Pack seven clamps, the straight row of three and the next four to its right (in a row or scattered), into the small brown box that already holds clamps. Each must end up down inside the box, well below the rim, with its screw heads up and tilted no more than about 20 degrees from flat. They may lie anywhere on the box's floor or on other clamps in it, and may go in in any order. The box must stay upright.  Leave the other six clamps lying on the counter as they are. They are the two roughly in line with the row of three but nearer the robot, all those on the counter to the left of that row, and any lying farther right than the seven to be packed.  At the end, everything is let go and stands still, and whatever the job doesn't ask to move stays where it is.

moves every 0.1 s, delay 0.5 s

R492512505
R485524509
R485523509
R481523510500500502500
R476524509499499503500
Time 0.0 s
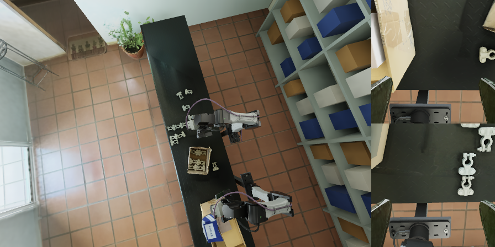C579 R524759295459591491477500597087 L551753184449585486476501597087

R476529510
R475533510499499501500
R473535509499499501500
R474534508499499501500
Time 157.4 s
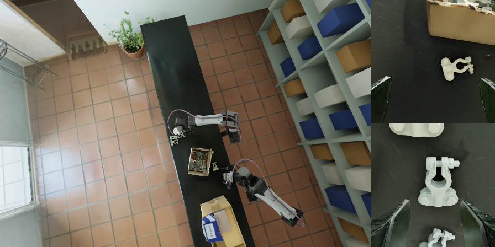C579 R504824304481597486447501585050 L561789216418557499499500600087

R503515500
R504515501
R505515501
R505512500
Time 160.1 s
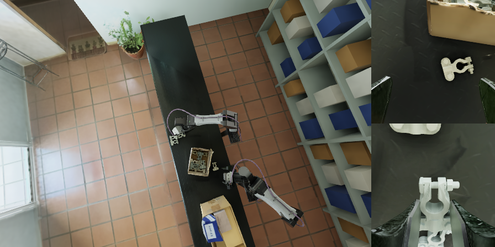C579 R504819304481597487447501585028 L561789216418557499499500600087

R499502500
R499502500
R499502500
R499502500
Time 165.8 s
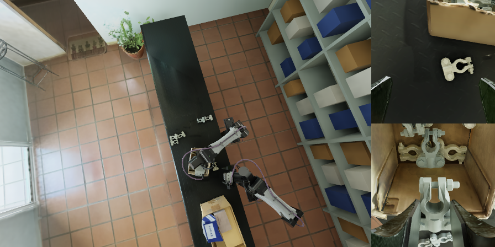C579 R525791248496597476401500516028 L561789216418557499499500600087

R494533496
R492531494498501503490
R492527495498500503490
R493522495
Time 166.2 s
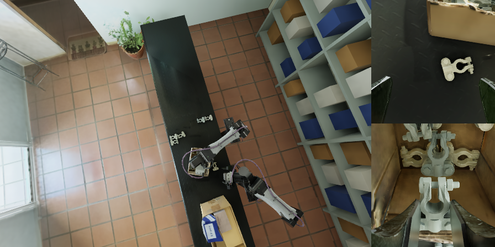C579 R528803249499597477401503517028 L561789216418557499499500600087

R493514496
R494510497
R496508498
R498508500
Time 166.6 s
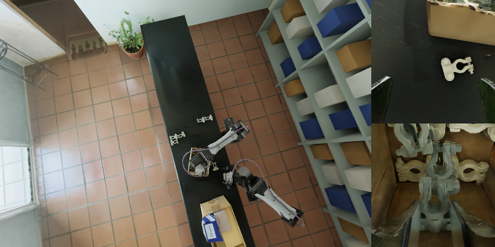C579 R528812249498597477402502517028 L561789216418557499499500600087

R499508501
R500509501502500498490
R500508501502500498490
R500508501
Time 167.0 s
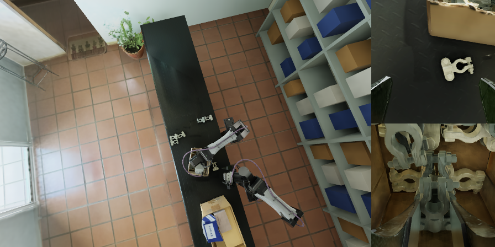C579 R527814248495597475402500517028 L561789216418557499499500600087

R500505501501500498514
R499502500501500499512
R499500500500500500511
hold
hold
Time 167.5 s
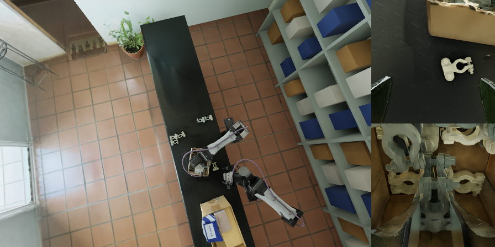C579 R526815248496597475402500517028 L561789216418557499499500600087

hold
R499485500
R500471500
R499452499
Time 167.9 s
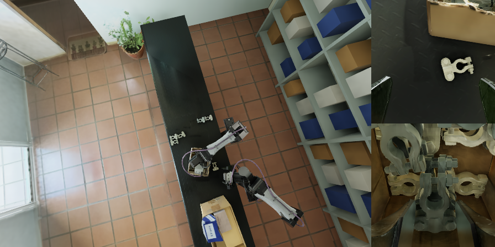C579 R527816248497597476402501517039 L561789216418557499499500600087

R502440501
R507439505495500499500
R512443508489500499500
R516450509483499499500
R512449507479499501500
R510449500476499503500
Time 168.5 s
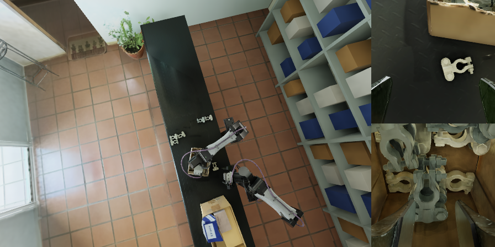C579 R523809246494596474402498517039 L561789216418557499499500600087

R510452495475498503500
R509452491476497503500
R508450489478497503500
R506461490484497503500
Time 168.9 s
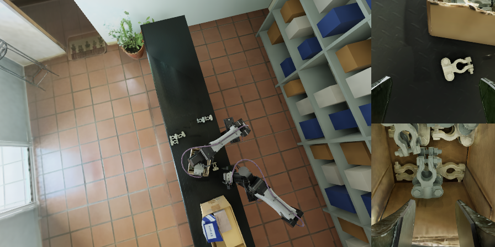C579 R523795246493593463402499519039 L561789216418557499499500600087

R504469493489498503500
R505478497493499503500
R504481500495499503500
R503481501495500504500
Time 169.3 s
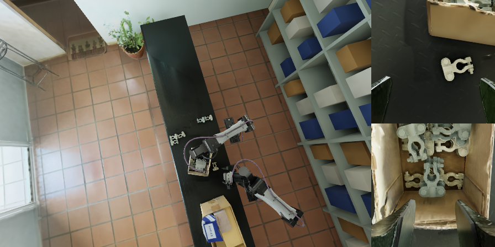C579 R525783246491583445402502520039 L561789216418557499499500600087

R503482501496500504500
R503483501496500503500
R502489500498500502500
R501496500
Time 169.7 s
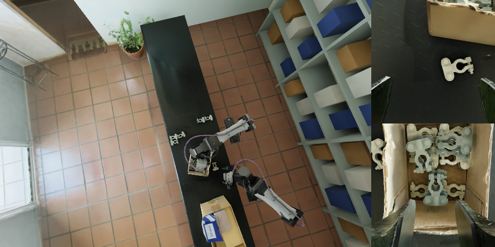C579 R525779243492578438402504517039 L561789216418557499499500600087

R501502501
R501503501
R501503501
R500502501
